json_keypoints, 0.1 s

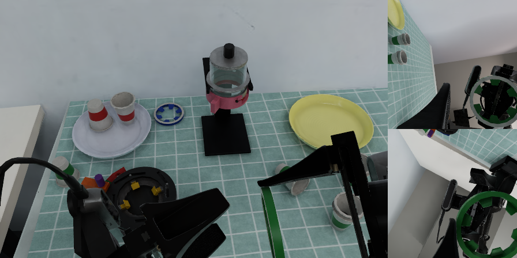R 159 -19 296, 12 89 -45, -87 -13 -48, 76. L 176 46 275, 53 -84 9, -15 0 99, 93. Camera 17 49 586, 68 4 -73, 1 -100 -4
{"right": {"points": [144.8, -125.7, 349.7, 200.8, -13.3, 319.0, 117.5, -25.3, 272.9]}, "left": {"points": [112.0, 147.2, 264.3, 167.5, 46.6, 330.7, 184.7, 46.0, 218.5]}}

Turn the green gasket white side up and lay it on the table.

{"right": {"points": [142.8, -127.8, 352.4, 197.6, -15.9, 322.7, 119.9, -25.1, 279.3]}, "left": {"points": [84.6, 145.0, 269.0, 131.1, 47.5, 346.3, 144.0, 31.4, 234.3]}}
